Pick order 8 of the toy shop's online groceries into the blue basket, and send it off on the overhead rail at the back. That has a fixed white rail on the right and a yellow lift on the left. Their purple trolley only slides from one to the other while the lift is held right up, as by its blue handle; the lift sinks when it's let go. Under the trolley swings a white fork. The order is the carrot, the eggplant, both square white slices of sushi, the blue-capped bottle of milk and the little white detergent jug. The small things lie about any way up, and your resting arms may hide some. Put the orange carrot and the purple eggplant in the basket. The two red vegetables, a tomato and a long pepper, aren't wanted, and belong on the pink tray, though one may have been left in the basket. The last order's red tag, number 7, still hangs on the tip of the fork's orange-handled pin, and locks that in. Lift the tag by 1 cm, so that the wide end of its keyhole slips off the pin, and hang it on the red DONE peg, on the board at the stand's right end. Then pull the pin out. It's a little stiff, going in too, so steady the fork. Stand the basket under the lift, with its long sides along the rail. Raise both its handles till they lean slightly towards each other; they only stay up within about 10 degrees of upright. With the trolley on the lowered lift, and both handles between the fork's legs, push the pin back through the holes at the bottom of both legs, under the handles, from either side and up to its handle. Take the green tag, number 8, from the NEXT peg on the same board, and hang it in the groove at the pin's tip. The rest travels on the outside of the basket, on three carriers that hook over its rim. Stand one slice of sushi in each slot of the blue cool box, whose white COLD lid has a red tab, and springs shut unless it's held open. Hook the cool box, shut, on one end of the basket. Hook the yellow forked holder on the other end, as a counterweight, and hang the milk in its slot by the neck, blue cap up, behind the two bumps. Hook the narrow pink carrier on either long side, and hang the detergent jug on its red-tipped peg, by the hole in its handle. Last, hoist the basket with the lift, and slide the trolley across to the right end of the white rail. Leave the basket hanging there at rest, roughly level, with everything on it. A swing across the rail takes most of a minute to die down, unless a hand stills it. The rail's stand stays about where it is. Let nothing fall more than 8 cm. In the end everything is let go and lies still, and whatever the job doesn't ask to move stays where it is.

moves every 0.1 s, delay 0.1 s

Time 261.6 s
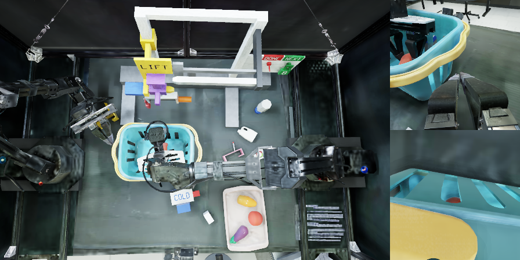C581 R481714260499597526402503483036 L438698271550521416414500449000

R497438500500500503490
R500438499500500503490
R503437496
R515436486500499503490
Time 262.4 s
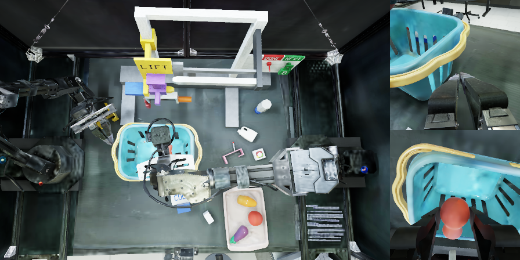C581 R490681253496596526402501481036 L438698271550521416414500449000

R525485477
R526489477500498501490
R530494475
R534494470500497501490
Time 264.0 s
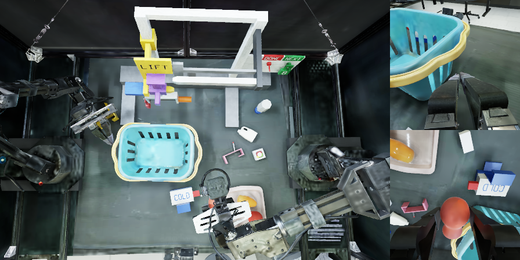C581 R526684222493597524404500472036 L438698271550521416414500449000

R526516479501497499490
R524519482
R525524482501498500490
R528529480
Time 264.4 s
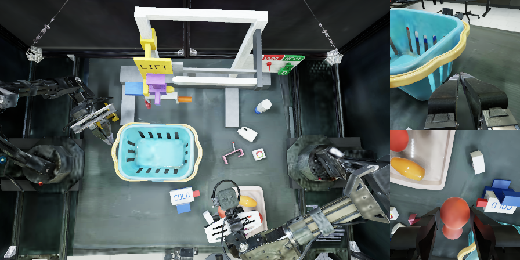C581 R533690215492597525404500470036 L438698271550521416414500449000

R523522483500497499490
R521524485
R521531487501498499490
R523536485
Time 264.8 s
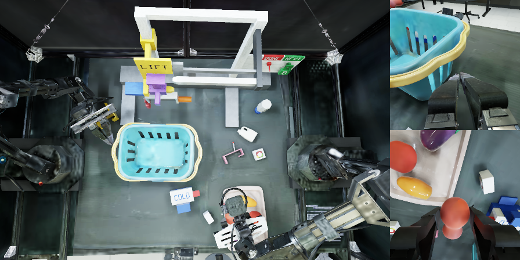C581 R539698209490597523405498468036 L438698271550521416414500449000

R519531488502498498490
R515530493502498498490
R511530498
R509529499
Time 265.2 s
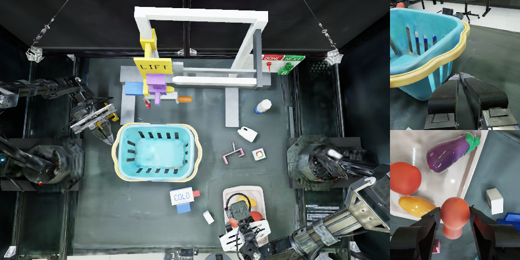C581 R543707206490597523406498467036 L438698271550521416414500449000

R509525500
R509522500
R508519501
R507517502
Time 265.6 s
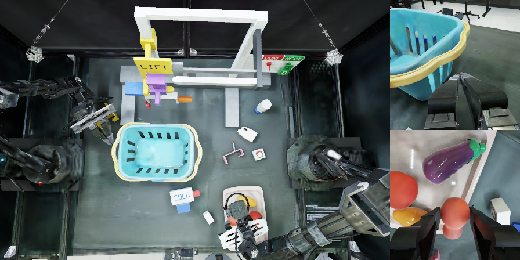C581 R543712205490597523406498467036 L438698271550521416414500449000

R508516502
R508516502
R508515503
R508513502
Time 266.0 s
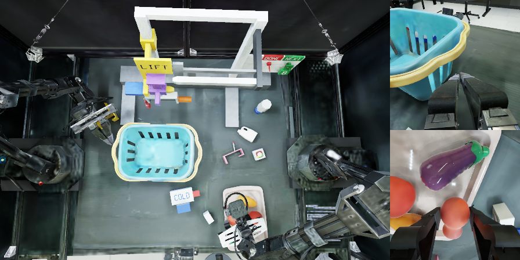C581 R543715205490597523406498466036 L438698271550521416414500449000

R508511502
R508508503
R508507502
R508507502
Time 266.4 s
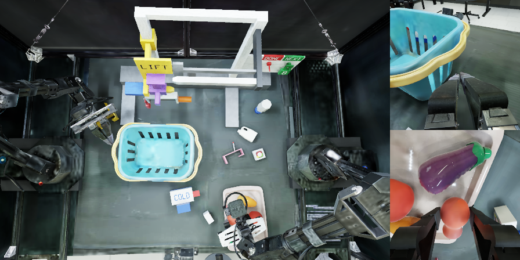C581 R543716205490597523406498466036 L438698271550521416414500449000

R508507502
R508507502
R507506503
R507506502
R508507502
R507506503
R508506502
R507506503
R508506502
R508506502502500498514
R508506502502500498512
R508506502502500498510
R508506502
R508506502
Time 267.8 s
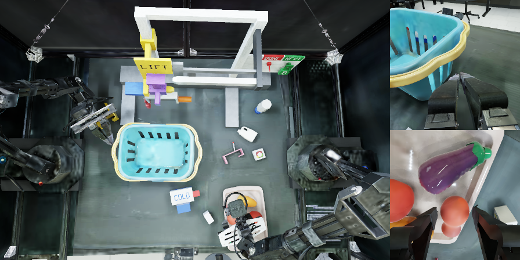C581 R543716205490597523406498467046 L438698271550521416414500449000

R508506502
R508506503
R506505502
R504504501
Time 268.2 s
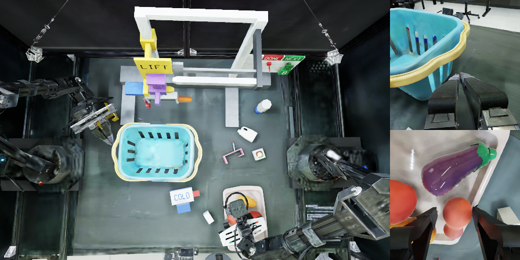C581 R544717205491597524406499467046 L438698271550521416414500449000

R503503501
R503503501
R503502501
R503502501
R503502501
R502502500
R502502501
R502502501
R501501501
R502501500
R502501501
R502502501
hold
R502501500
R501501501
R502493501
R503486501
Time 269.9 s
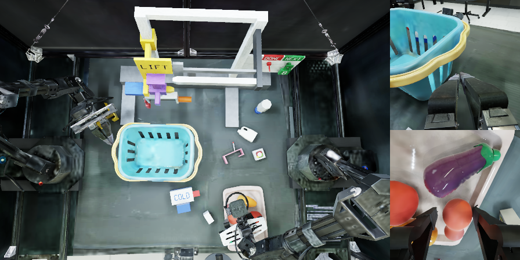C581 R545718206491597525406500467046 L438698271550521416414500449000

R504477502499496499500
R504469502497492499500
R508475508495483498513
R512485515494477497513
